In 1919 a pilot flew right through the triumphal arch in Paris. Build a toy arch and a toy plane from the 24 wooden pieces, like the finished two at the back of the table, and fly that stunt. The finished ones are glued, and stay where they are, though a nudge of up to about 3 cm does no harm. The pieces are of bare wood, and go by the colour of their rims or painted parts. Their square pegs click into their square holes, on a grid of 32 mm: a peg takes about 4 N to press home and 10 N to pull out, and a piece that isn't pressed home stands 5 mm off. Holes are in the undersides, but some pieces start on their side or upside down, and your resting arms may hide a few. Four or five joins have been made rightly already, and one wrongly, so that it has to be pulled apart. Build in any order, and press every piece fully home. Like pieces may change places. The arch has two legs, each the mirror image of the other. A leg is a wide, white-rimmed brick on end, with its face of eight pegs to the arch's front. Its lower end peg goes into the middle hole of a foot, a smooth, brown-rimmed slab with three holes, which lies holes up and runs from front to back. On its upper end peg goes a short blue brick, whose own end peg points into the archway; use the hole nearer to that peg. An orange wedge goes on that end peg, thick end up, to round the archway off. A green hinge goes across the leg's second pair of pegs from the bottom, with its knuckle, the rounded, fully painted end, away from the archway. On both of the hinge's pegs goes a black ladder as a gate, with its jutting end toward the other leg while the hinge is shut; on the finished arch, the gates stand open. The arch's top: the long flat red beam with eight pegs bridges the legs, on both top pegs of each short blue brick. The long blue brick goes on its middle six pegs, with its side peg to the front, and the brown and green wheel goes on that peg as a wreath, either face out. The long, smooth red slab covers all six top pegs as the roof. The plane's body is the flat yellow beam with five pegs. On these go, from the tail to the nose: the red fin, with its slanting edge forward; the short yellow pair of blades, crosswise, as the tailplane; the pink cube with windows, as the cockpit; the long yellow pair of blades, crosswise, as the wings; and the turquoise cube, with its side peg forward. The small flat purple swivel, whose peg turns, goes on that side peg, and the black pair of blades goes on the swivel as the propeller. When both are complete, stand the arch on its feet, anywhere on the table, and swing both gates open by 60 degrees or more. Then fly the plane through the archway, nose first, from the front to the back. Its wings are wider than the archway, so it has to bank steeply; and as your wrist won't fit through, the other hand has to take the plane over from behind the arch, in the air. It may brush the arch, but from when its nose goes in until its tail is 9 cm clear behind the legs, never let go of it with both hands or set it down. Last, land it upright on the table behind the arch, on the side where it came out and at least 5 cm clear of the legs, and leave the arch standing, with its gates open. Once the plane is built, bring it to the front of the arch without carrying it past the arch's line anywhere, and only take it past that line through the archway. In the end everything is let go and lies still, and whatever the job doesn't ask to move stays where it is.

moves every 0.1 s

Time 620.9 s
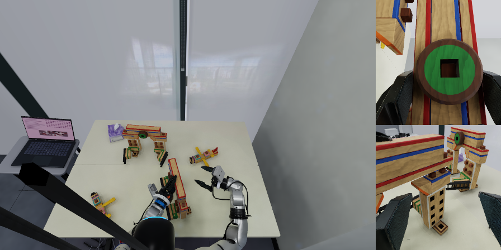C547 R517693356411512545545499589069e552701292 L492692348549501587501400500064e443724291

R478506518512490482500 L499502500
R480505516511491482500
R486505510507494488500
R488504508507494488500
